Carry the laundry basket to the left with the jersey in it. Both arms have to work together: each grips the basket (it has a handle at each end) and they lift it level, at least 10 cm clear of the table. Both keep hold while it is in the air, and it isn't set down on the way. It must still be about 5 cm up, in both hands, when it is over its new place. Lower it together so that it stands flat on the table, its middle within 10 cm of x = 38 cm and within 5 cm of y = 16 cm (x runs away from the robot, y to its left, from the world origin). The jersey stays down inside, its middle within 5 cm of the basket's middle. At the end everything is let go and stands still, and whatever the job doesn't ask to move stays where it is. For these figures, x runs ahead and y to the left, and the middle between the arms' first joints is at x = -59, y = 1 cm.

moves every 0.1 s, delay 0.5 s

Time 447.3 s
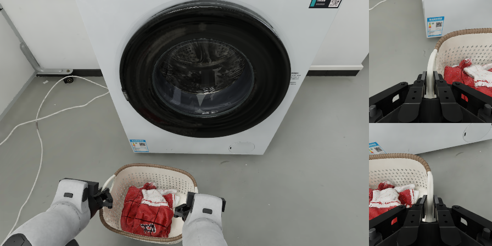C552 R505679308495579561598516487011e540621158 L434680320509576564599502485011e433621165

R501513507504503501490 L501511509505501498490
R501508507504503501490 L502505509505501498490
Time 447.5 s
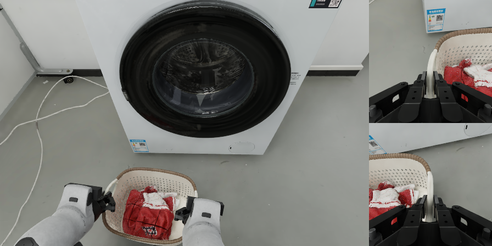C552 R505686308495579561598516487011e540624159 L433686320508576564599502485011e433624166

R501505507504503501490 L502502509505501498490
R501504507503503501490 L501501509504501498490
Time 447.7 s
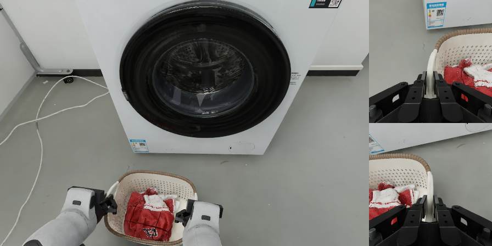C552 R505690308495579561598516487011e540626159 L433690320508576564599502485011e433626166

R500504507503503501490 L501501509504501498490
R500504506503503501490 L501501509504501498490
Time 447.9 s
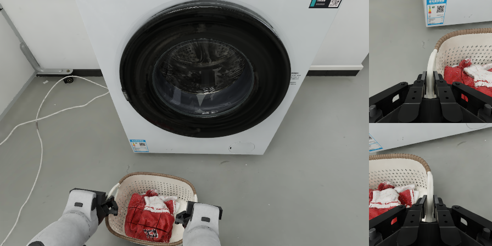C552 R505692308495579561598516487011e540627159 L433693320508576564599502485011e433627167

R500504506503503501490 L501501509504501498490
R500504506503503501490 L501501509504501498490
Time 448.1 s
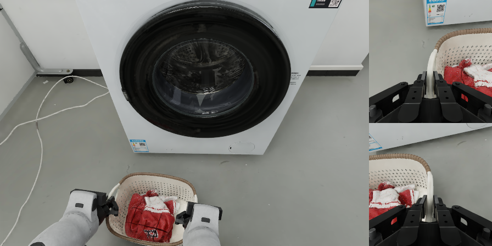C552 R505692308495579561598516487011e540627159 L434693320508576564599501485011e433627167

R500504506503503501490 L501501508504501498490
R500504506503502501490 L500501507503501498490
R500502505 L500500504
R500500504 L499499502
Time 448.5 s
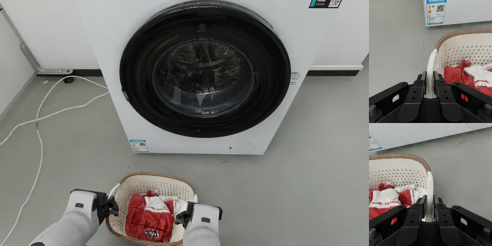C552 R505692308495579562598516487011e540627159 L434693320509576565599501485011e433628167

R500498503 L500497500
R501498501 L501498499
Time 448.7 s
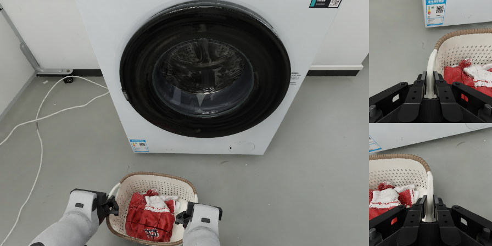C552 R505693308496578563598516486011e540628159 L434693321510575566599501484011e433629167

R502499500 L501498498
R502500500 L502500498
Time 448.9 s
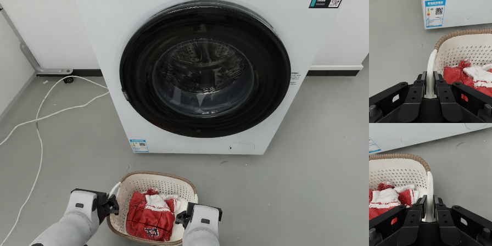C552 R505694309496577563597517486011e540629160 L434694322511574567599500484011e433631167

L502500498
L501500498
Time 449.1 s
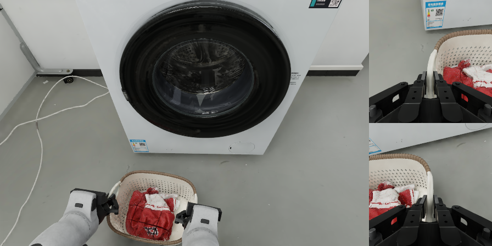C552 R504694309496577564597517486011e539629160 L433694323511573567599500484011e432631167

L501500498
L501500498
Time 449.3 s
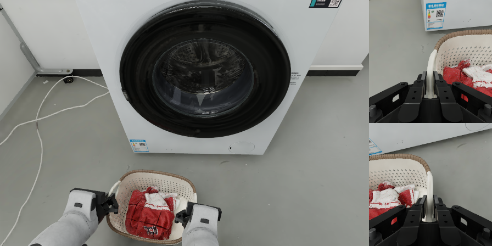C552 R504693310496576564597518486011e539630160 L433693323511573568599500484011e432632167

L501500498
R501498499499500500540 L501499497499500500540
R501496499499500500540 L501497497499500500540
R501491497499500500540 L501491496499500500540
R497486495499500501534 L503488494499500500534
R489473486499499501522 L508478487498501500522
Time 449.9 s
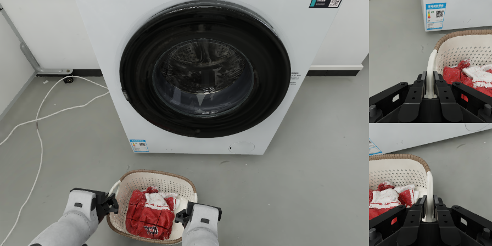C552 R505693310496576564597518485011e539630160 L434693323511573568599500484011e432632167

R484462479498499502510 L511471480497501500511
R483454467497499502530 L511465470497501500530
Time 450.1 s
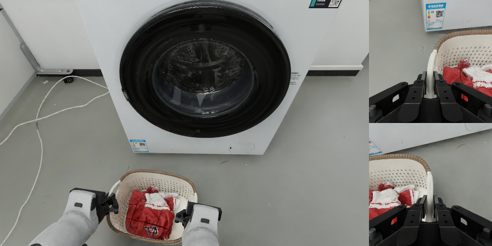C552 R506693310497576564597517485021e540630160 L433693323511573568599500484021e432631167

R484452457496498502530 L509462462496501500530
R485460451496498501529 L507470458496501500529
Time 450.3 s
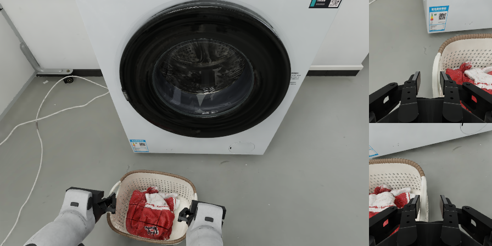C552 R508692311498576565597516484039e540629160 L431690323510572569599500485038e432630167

R485470448496498501517 L507478456496501500517
R485485455496498501505 L509493464497502500506
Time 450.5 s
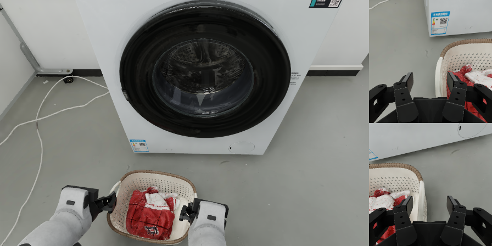C552 R509687312498575566597517484055e541627160 L430685323510571569599501485055e431626166

R485496464496498502500 L512504473497502500500
R484503473497498502500 L515511481497502499500
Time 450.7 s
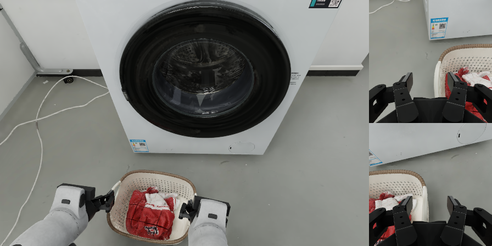C552 R509680310498574567597517484068e541620158 L430677321510571570599501485067e431619164

R484505480498498502500 L516513487
R482505483499498502500 L516511491
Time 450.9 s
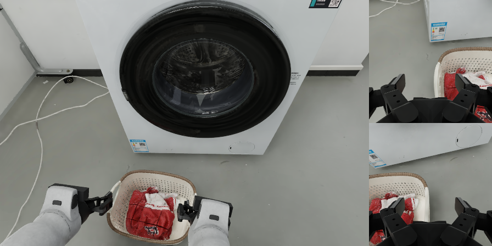C552 R509674307498575566597517484083e541614155 L429672318510572569599501486082e430613162

R481503484499497502500 L515509492
R483502485499498501500 L513506493
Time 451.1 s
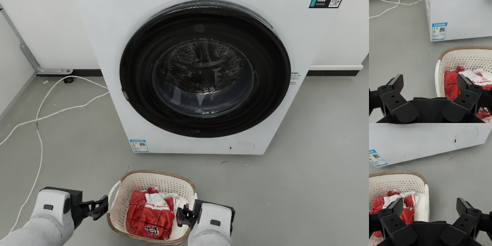C552 R510671302499576565597516483085e541607152 L428669313509572568599501486085e430606158

R489503487 L508503495
R496503491 L503500497
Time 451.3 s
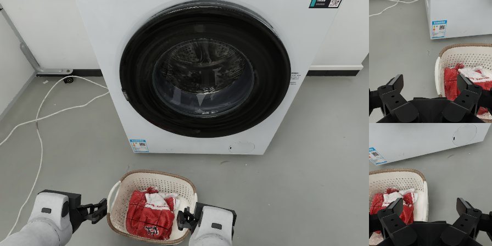C552 R510671301499576564597516483085e541606151 L428670312509573568599501486085e430605157

R502503496
R504503500
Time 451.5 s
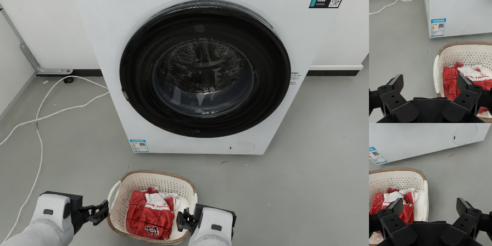C552 R508671300498576565597517484085e541605151 L430671311510573567599500485085e430605157

R504502502
R502501503 L499501501
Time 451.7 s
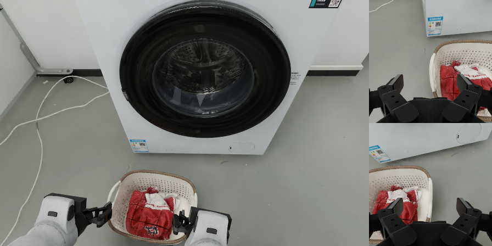C552 R505671298496576565597517485085e540604150 L432672310511573567599500484085e430604157

R500501503 L499501501
R499500503
